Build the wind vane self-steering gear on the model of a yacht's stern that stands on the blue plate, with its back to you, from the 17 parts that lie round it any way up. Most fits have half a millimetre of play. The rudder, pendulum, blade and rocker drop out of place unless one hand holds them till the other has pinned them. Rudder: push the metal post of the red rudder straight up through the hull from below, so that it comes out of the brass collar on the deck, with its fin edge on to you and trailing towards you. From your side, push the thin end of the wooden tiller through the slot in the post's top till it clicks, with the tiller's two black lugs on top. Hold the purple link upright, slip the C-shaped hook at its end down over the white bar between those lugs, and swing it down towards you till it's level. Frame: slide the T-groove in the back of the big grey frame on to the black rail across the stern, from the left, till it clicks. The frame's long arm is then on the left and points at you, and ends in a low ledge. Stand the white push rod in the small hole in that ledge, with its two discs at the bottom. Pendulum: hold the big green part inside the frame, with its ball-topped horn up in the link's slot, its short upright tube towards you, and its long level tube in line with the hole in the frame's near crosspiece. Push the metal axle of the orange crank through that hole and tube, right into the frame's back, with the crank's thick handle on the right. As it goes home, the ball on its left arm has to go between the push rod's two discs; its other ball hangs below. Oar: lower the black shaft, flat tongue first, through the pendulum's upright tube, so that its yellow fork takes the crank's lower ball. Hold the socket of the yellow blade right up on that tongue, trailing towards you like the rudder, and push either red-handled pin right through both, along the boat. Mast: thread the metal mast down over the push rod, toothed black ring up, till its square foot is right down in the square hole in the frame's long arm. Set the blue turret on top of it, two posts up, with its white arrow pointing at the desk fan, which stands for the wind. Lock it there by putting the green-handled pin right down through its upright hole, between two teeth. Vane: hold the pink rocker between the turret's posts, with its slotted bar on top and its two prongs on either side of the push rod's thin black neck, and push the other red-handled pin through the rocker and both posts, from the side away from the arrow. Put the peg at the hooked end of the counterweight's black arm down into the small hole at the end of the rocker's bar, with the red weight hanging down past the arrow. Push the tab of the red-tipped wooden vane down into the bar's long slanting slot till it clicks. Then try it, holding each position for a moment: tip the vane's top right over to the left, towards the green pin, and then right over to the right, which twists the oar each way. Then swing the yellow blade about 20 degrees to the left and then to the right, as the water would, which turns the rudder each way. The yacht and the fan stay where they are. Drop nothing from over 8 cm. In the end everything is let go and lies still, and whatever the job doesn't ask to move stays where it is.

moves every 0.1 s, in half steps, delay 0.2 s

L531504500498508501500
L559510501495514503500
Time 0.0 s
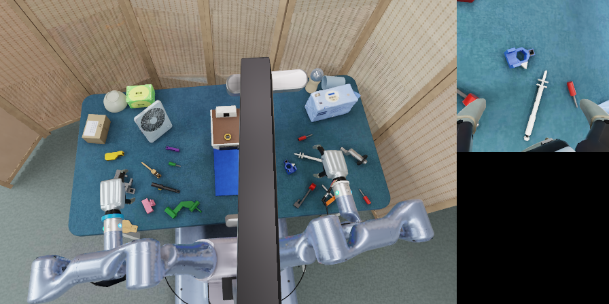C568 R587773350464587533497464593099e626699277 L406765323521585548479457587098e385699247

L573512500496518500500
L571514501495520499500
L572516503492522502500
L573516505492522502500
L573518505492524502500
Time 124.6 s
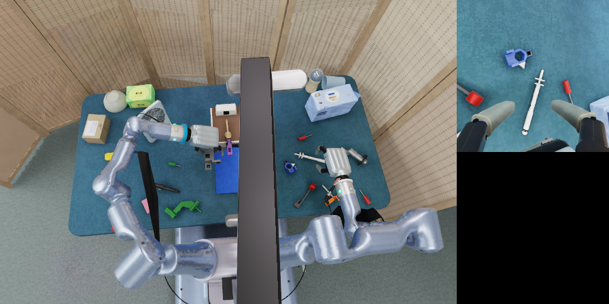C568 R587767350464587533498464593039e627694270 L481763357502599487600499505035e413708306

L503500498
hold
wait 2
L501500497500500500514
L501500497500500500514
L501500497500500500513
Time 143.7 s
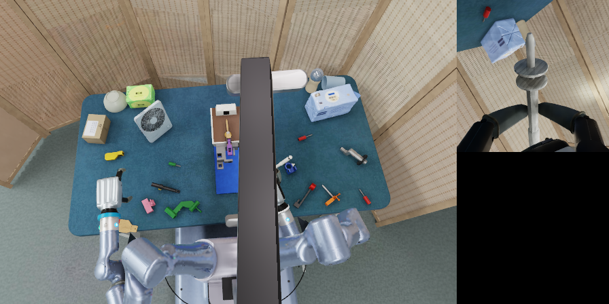C568 R542753338540518590422456544008e602739280 L406760323520586547479457588093e435727205

R440472497518478475497
R435472497516476476497
R432472499517476473497
R431474502518478475497e504476533
R430476505514480477497e502480529
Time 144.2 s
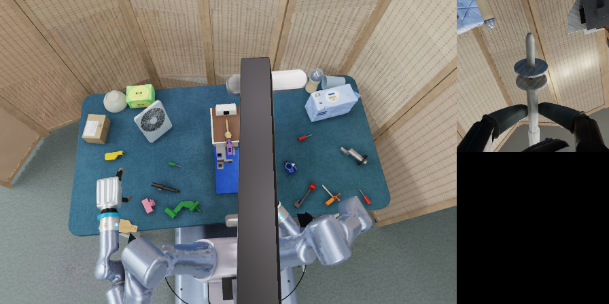C568 R528747337525498597408469524008e603735287 L406760323520586547479457588093e435727205

R451480504511486484497
R449484505511488487497
R440484509511486484497
R435482509510486485497
R443486514509488488497
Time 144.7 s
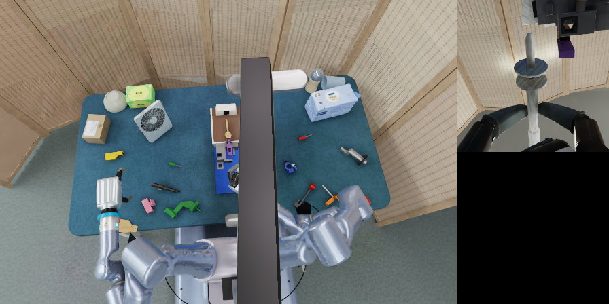C568 R512743337509483598401486506008e603730296 L406760323520586547479457588093e435727205

R448492515508490490497
R457492514508494493497e484502512
R465496512506496494497e487506506
R472496508503496498497
R481502507
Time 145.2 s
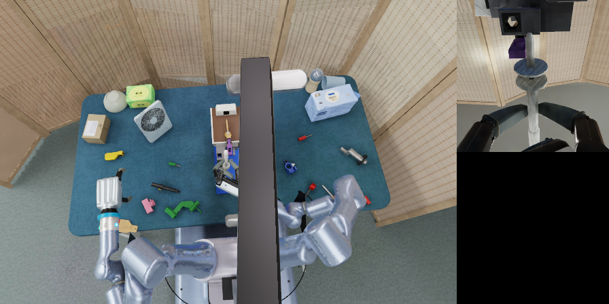C568 R497740341496476597400498495008e598727303 L406760323520586547479457588093e435727205

R487506506502500499497
R490508506
R491508505
R492508507503498501497
R491506505
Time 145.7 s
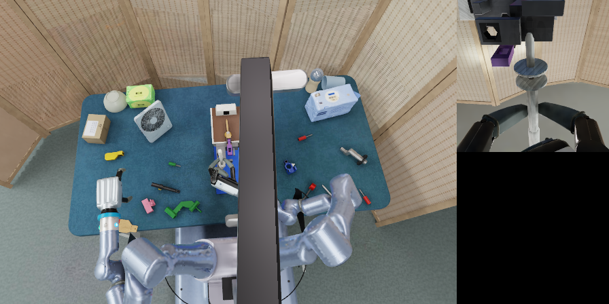C568 R493742342495475597400499494008e595729305 L406760323520586547479457588093e435727205

R493502504
R496498500
R498496501
R498494501
R500494500
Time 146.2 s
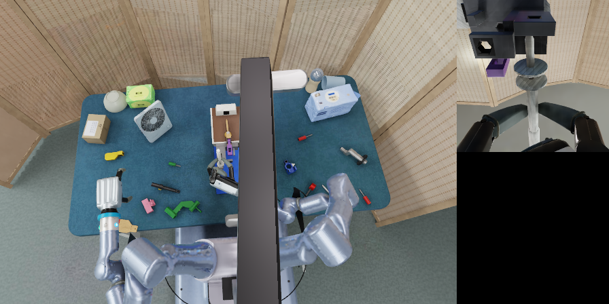C568 R492744343494475597400500493008e593729305 L406760323520586547479457588093e435727205

R499496498
R499496498
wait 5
R500498504498502501497
R500498507
R498500504
hold
